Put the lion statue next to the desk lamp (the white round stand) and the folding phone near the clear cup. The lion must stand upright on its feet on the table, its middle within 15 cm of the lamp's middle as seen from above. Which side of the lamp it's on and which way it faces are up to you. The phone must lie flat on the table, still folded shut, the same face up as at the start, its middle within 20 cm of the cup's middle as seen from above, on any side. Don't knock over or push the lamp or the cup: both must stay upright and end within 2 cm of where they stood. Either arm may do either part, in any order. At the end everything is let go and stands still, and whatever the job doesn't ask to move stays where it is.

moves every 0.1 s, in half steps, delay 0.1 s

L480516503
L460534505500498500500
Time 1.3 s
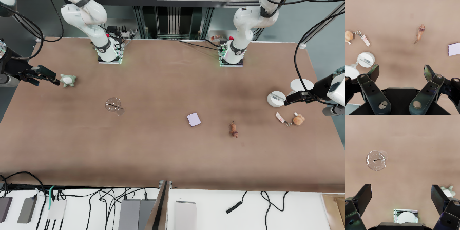C571 R371627327505600504400505500085e367567443 L631632310503600506401503489085e629573425

L428562509500494500500
L403584513497492501500
L382602520497490501500
L371610528497488501500
L369610536497486501500
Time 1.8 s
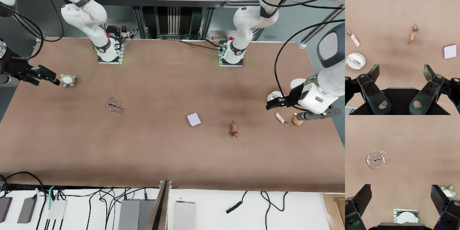C571 R371627327505600504400505500085e367567443 L614647310502600506401503485085e626573425

L371608537496486502500
L372606535496486502500
L373606533496484502500
L372608531495484504500
L371610525495484504500
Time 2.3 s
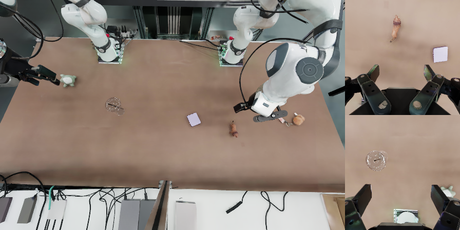C571 R371627327505600504400505500085e367567443 L589668315502600504403503478085e620574424

L372612523496484502500
L370612522496484502500
L371612521496484502500
L373612517497484501500
L381610515496486500500
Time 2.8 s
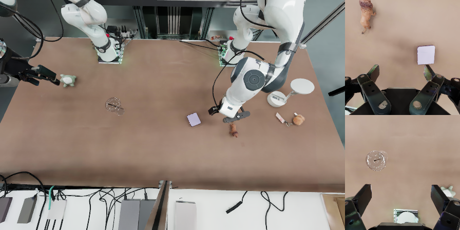C571 R371627327505600504400505500085e367567443 L566687319499600503405500470085e614578419

L389608513497488498500
L405598506495490497500
L415588500495492497500
L433576492495492497500
L447566488495494497500
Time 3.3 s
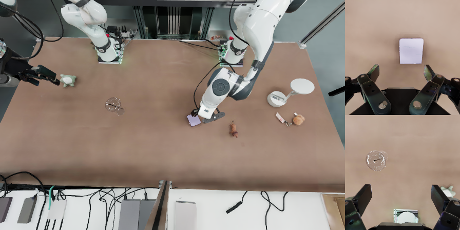C571 R371627327505600504400505500085e367567443 L546707324498600502407499463085e606585411

L468554487496496495500
L484546484496496495500
L494526483495498497500
L498512483493498496500
L500500484493498496500
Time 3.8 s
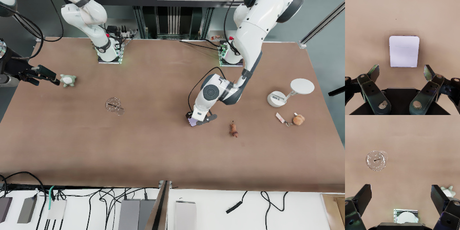C571 R371627327505600504400505500085e367567443 L540718324498600503408499461085e602591407

L501496487494498494500
L501496487496500495500
L501496489496500495500
L501496489496500495500
L503498490496500495500
L503498490496500495500
L503498490496500495500
L503498490496500495500
L503498490496500495500
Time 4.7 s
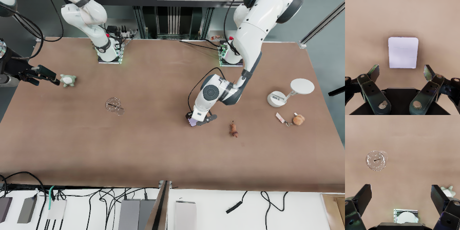C571 R371627327505600504400505500085e367567443 L540717323498600502408499461085e602591406

L500498491
L499498495
hold
hold
hold
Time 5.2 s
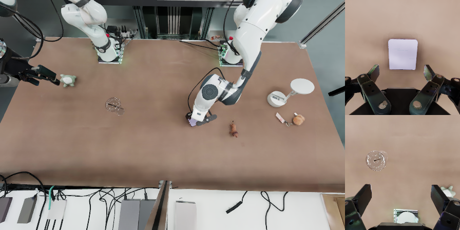C571 R371627327505600504400505500085e367567443 L540717322499600500408499461085e601592406

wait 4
L499526497
L500544496
L499556495
L497548494
L495542493
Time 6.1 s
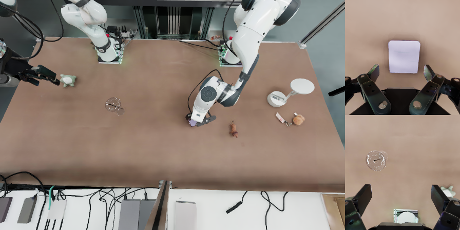C571 R371627327505600504400505500085e367567443 L541722322500600501408500461085e600594405

L495532493
L497526494
L497522494
L498520496
L498518496
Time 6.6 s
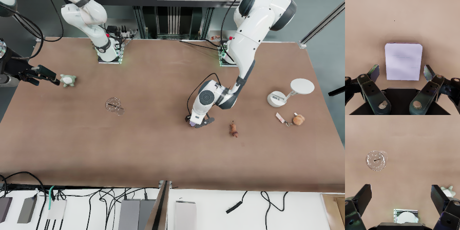C571 R371627327505600504400505500085e367567443 L541729322500600501408501461085e599597402

L498518496
L498518496
L498514496
L498508496
L498504496
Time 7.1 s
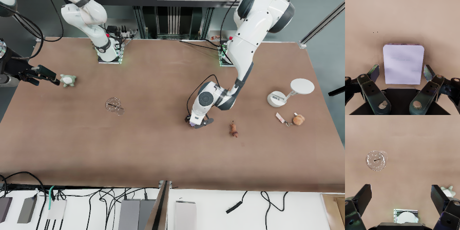C571 R371627327505600504400505500085e367567443 L541732322500600501408501461085e598599401

L498500496
hold
hold
hold
hold
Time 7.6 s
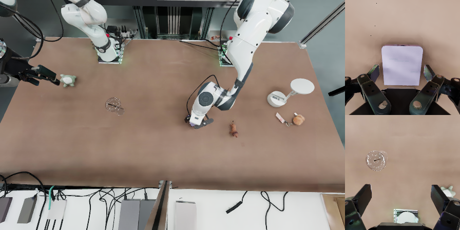C571 R371627327505600504400505500085e367567443 L540732321500600500408500461085e598599401

hold
L502502501
L503506499
L503508499
L500510500
L500512500
L500514500
L500516500
L500516500
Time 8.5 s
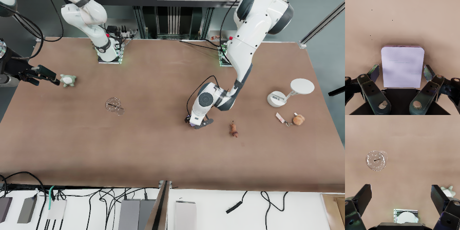C571 R371627327505600504400505500085e367567443 L541734321500600500408500461085e598600400

L500512500
L498508499
hold
hold
hold
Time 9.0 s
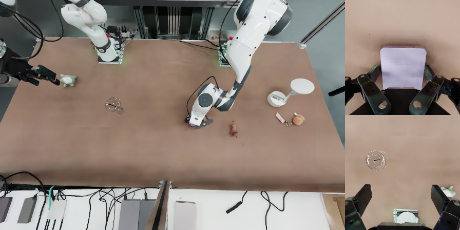C571 R371627327505600504400505500085e367567443 L540736321500600500408500461085e598601400

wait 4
L502500501500498500460
L502500501500498500460
L502500501500500500460
L500500500500500500460
L500500500500500500460
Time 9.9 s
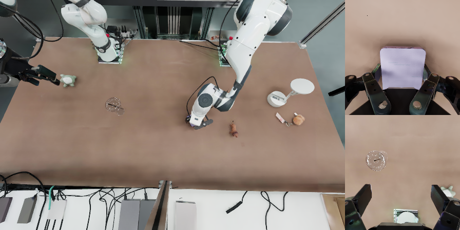C571 R371627327505600504400505500085e367567443 L541736321500600500408500460075e598601400

L500500500500500500460
hold
L500500500500500500514
L500500500500500500510
L500500500500500500510
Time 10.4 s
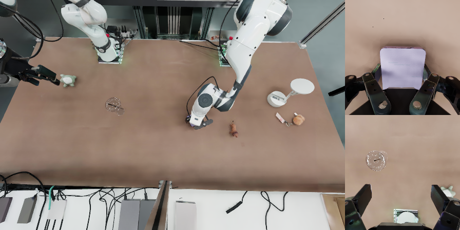C571 R371627327505600504400505500085e367567443 L541736321500600500408500460079e598601400

L500498500500500500506
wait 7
L500468500
L500438500
L501414503
L504396509
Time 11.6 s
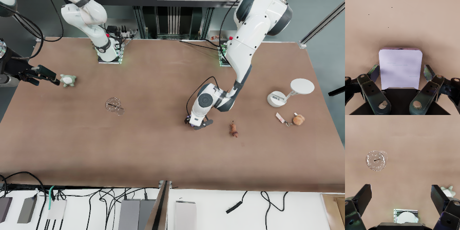C571 R371627327505600504400505500085e367567443 L540733319500600499408499460085e598600400

L505416515
L505444519
L505474524
L504492525
L504498525
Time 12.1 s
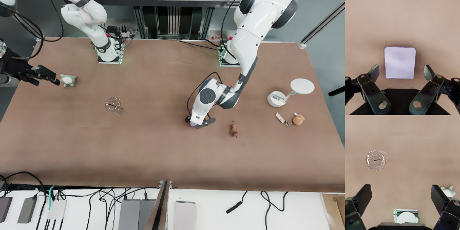C571 R371627327505600504400505500085e367567443 L540722318501600498408500460085e599595404

L504496521
L503494518
L502494517
L502494517
L502494517
L502494517
L502494517
L503492515
L504492514
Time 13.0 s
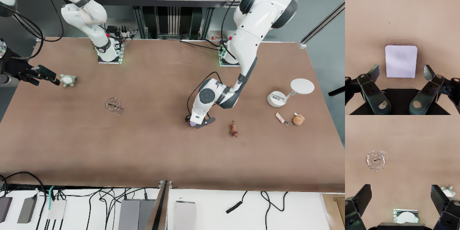C571 R371627327505600504400505500085e367567443 L540722319501600499408501460085e599595404

L503492511
L502492508
L501494505
L500496504
L500496504
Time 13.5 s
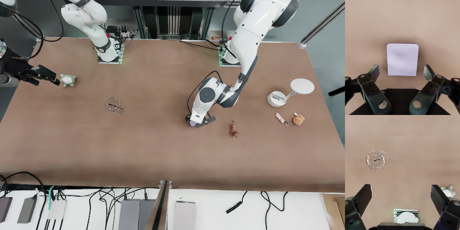C571 R371627327505600504400505500085e367567443 L541722320501600499408501461085e600594405

L500496504
L500496504
L500496504
L501496503
L502496501
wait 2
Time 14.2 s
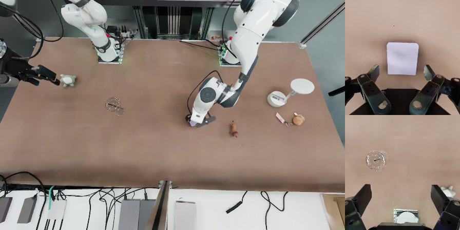C571 R371627327505600504400505500085e367567443 L540721321500600500409500460085e600594405

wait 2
L500522500
L500540500500504500500
L498552499
L495554493
L492554486496506502500
L491552483496506502500
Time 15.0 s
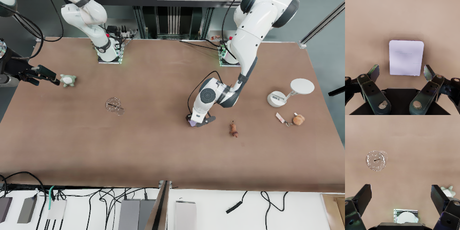C571 R371627327505600504400505500085e367567443 L542725323501600502409501460085e600595404

L492542482496504502500
L492536482
L493532480
L493530480
L493532480
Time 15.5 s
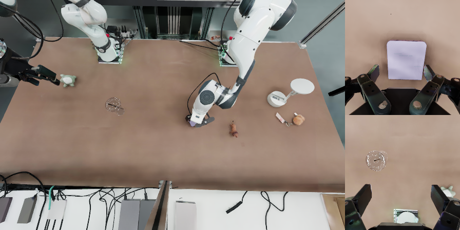C571 R371627327505600504400505500085e367567443 L541730323500600502408501460085e599597402

L493532480
L493532480
L493532480
L494530478
L494528478
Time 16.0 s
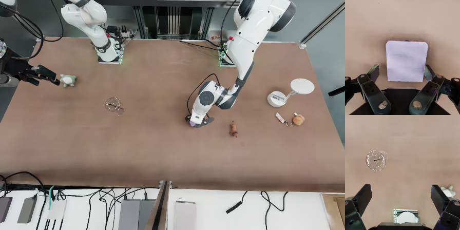C571 R371627327505600504400505500085e367567443 L541732324500600502408501460085e599598402

L494524478
L494522478496504500500
L494520478496504500500
L494520478496504500500
L494520478496504500500
L494520478496504500500
L494520478
L494520478
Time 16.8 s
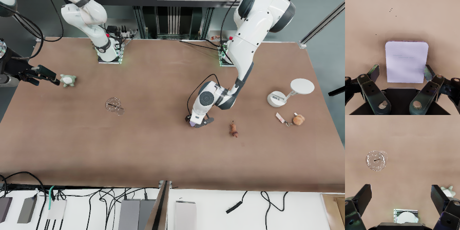C571 R371627327505600504400505500085e367567443 L541733323500600502408500461085e599599401

L495518481
L497518485
L498508492
L498496496
L499490497
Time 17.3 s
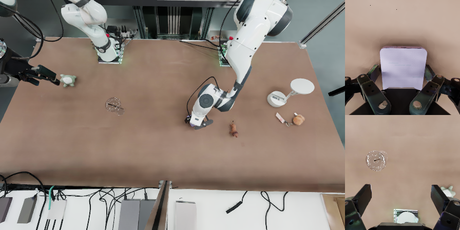C571 R371627327505600504400505500085e367567443 L541736321498600501408499461085e598601400

L500490500
L502490501
L502490501
L502490501
L502490501
L502490501
L502490501
L502490501
L503492502
L505492503
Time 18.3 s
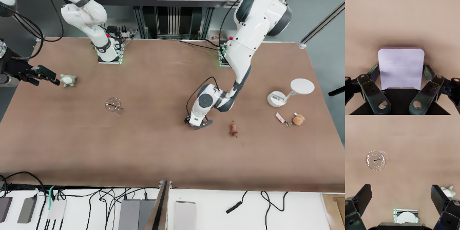C571 R371627327505600504400505500085e367567443 L540736320499600500408499462085e598601400

L507494504
L506494506
L504494505
L504494505
L504494505
L504494505501498498460
L504494505501498498460
L504494505501498498460
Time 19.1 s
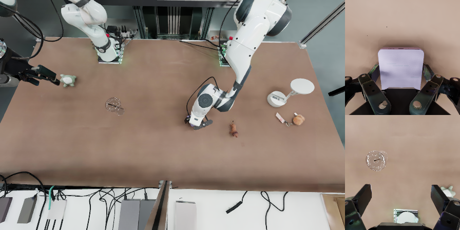C571 R371627327505600504400505500085e367567443 L540735320500600500408500462075e598601400

L501500505500498500460
L501500507500498500460
L501500505500498500460
L501500505
L501500505
L501500505
L501500505
L501486505
L501470505
L501450505
L501430505
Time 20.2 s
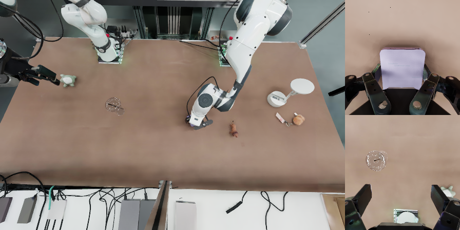C571 R371627327505600504400505500085e367567443 L540734320500600500407500462075e598600400

L502438508
L501452510
L502472513
L501486514
L503492515
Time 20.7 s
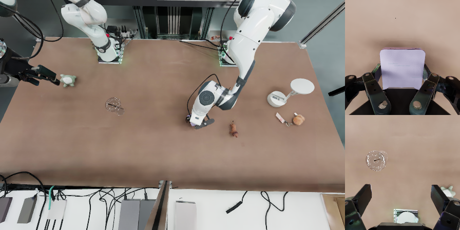C571 R371627327505600504400505500085e367567443 L540728319500600499407500462075e599598402

L501490514
L499488513
L500488512
L500488512
L500488512
L500488512
L500488512
L500488512
L499488511
L500490509
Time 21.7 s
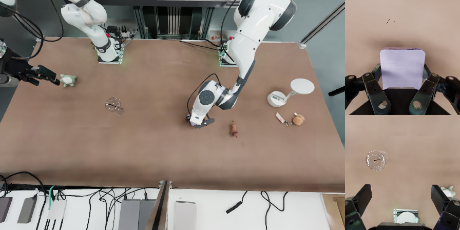C571 R371627327505600504400505500085e367567443 L541727320500600499407500462075e599597403

L499494506
L500500504
hold
hold
hold
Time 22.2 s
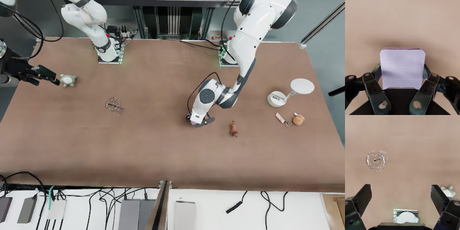C571 R371627327505600504400505500085e367567443 L541726321501600499408500462075e599596403

hold
hold
hold
hold
hold
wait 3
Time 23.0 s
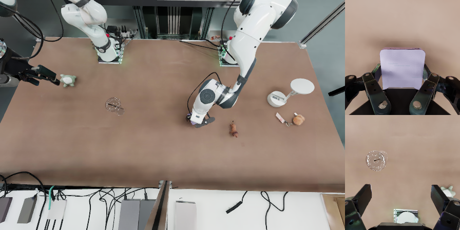C571 R371627327505600504400505500085e367567443 L541726321500600500408500461075e599596403

hold
hold
L478490506
L460478514
L426476529
L398476538
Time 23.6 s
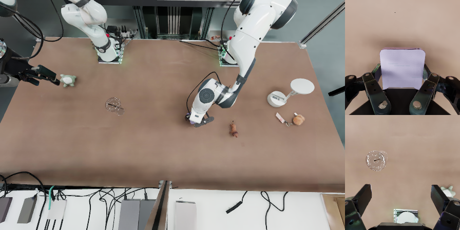C571 R371627327505600504400505500085e367567443 L538726323499600500408499461075e599596404

L384482542
L379490542
L388504535
L397518527
L410534516
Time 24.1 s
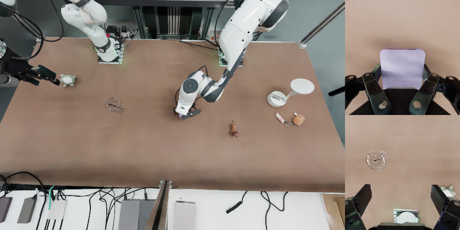C571 R371627327505600504400505500085e367567443 L516721334498600501408499462075e592597407

L419544509
L436554500
L448560494
L466560487
L479558481496500495490
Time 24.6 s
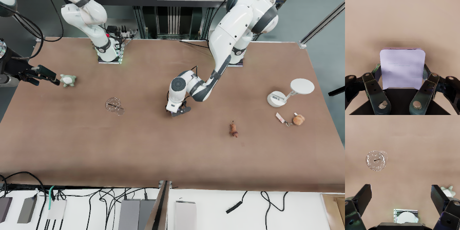C571 R371627327505600504400505500085e367567443 L505729339498600502408499462075e586603407

L485550478496500495490
L487542474493500496490
L487530474493500496490
L489522475490500497490
L491514476490500497490
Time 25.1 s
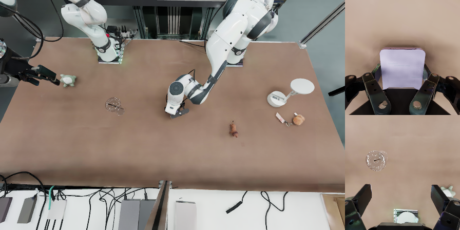C571 R371627327505600504400505500085e367567443 L505734339498600504408500461075e584607405

L491512476490500497490
L492512477491500495490
L494512478491500495490
L494512478491500495490
L494512478491500495490
L494512478491500495490
L494512478491500495490
L495512481493502496490
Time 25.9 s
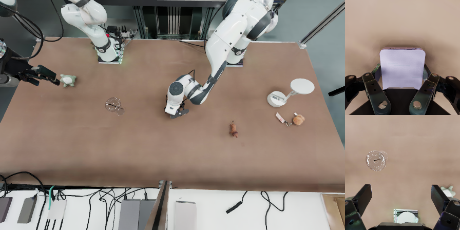C571 R371627327505600504400505500085e367567443 L504734338499600502408500461075e583608405

L494512487495502497490
L496508491
L499504493
L501502494
L503502495
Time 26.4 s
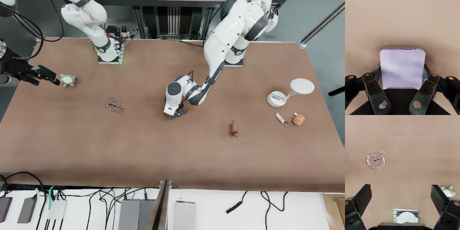C571 R371627327505600504400505500085e367567443 L503736337499600501408500461075e582609405

L503502495
L502502497
L502502497
hold
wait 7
L503502499500500500514
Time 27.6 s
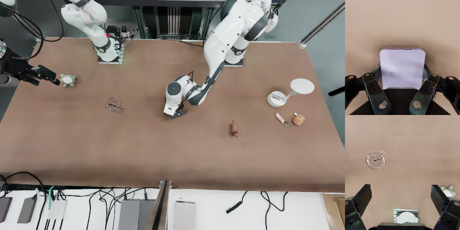C571 R371627327505600504400505500085e367567443 L503736336500600500408500462075e582610405

L503502499500500500510
L502502501500500500510
L502502501500500500506
hold
L497500505
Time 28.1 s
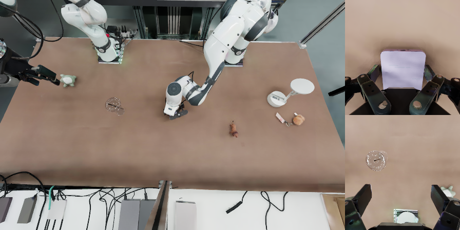C571 R371627327505600504400505500085e367567443 L504736336500600500408500462085e582609405

L497500505
L497500505
L497500505
L499500506
L499500506
L505476503
L511454501
L544432491502504501500
L582414482503506499500
L628410474503512499500
L662414475505518499500
L681424481505522499500
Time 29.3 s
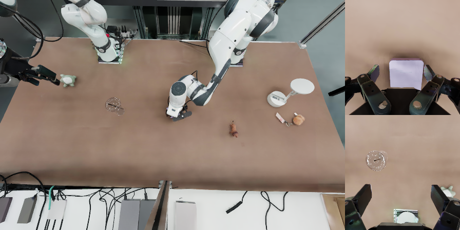C571 R371627327505600504400505500085e367567443 L514725327500600497407499464085e588603405

L684434488507524499500
L678440495506526501500
L669444498505526503500
L662446498507528504500
L656446497506528506500
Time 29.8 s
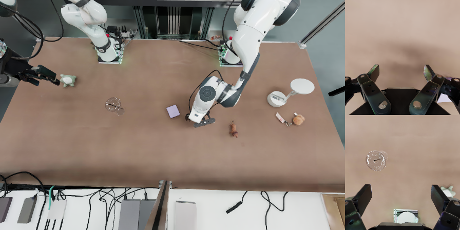C571 R371627327505600504400505500085e367567443 L544717318502600498403502475085e601593405

L654446496506528506500
L652446497506526506500
L649446497508526507500
L648446499508526507500
L642450498507524508500
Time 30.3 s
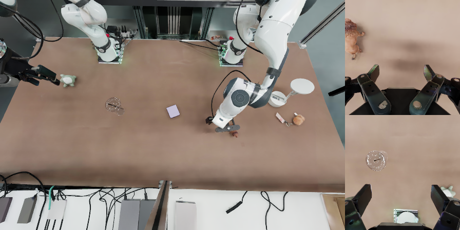C571 R371627327505600504400505500085e367567443 L574709308503600498401503489085e614587407

L634454498505522507500
L618464503505520507500
L603470506505518507500
L580484509507516508500
L566496510507514508500
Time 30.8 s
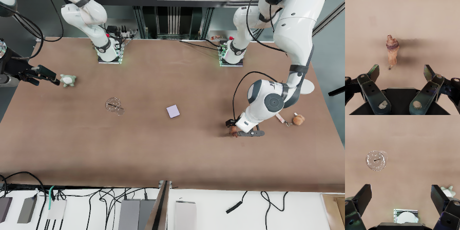C571 R371627327505600504400505500085e367567443 L602703301503600498400503501085e623584408

L538508515507512508500
L513520517505510507500
L496520519505508507500
L489516519504506509500
L488510516504506509500
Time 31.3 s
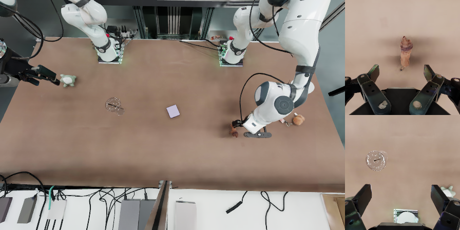C571 R371627327505600504400505500085e367567443 L609705301503600499400503504085e625585407

L488504514502506508500
L488500514502506508500
L488500514502506508500
L488500514502506508500
L488500514502506508500
L488500514502506508500
L490500513501504507500
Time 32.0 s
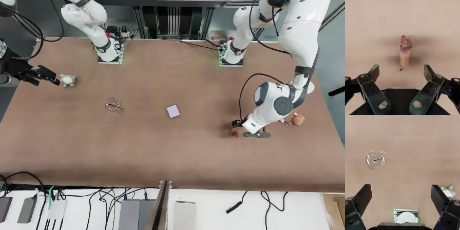C571 R371627327505600504400505500085e367567443 L608705301502600500400502505085e625585407

L493500512
L499500511
L500498509
L500496509
L501496507
L501496507
L501496507
L501496507
L501496507
L501496507
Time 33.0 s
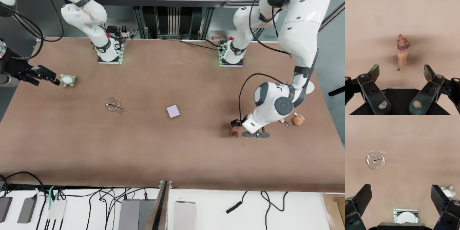C571 R371627327505600504400505500085e367567443 L607706302500600500400500506085e625585407

L502496508
L502494508
L503492506
L502492504
L502494504
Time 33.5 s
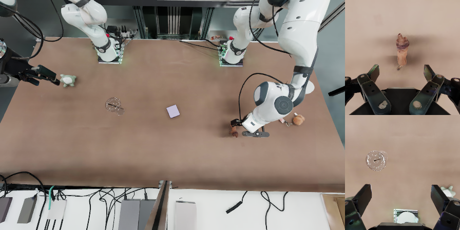C571 R371627327505600504400505500085e367567443 L607706302500600500400500506085e625584407

L501496503
L501496503
L501496503
L501496503
L501496503
L501496503
L501496503
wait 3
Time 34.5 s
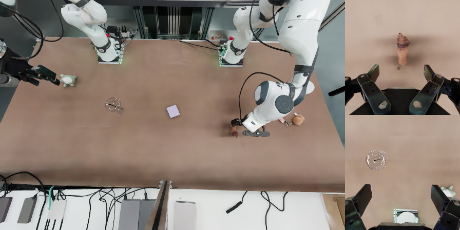C571 R371627327505600504400505500085e367567443 L607705303500600500400500506085e625584408

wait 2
L499532495
L496560491502496501500
L495562488
L496578484
L497582482
L497580480
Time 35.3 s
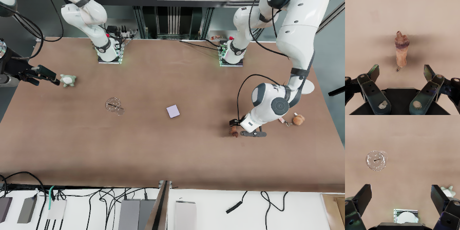C571 R371627327505600504400505500085e367567443 L607712304499600501400499506085e625586406

L499564481
L501556482499494497500
L502546480499494497500
L502542480499494497500
L502540480498494496500
